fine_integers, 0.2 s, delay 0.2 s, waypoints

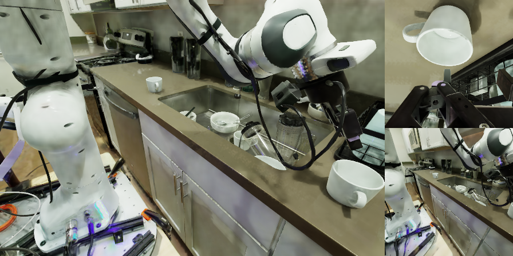R 490 -440 128, 24 -52 -82, 83 55 -11, 62. Camera -5 -492 368, 54 67 -51, 78 -63 -1
49043,-43989,12839,11930,23229,-5132,6207

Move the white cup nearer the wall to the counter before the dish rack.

47525,-41482,15573,11556,23364,-5043,8796
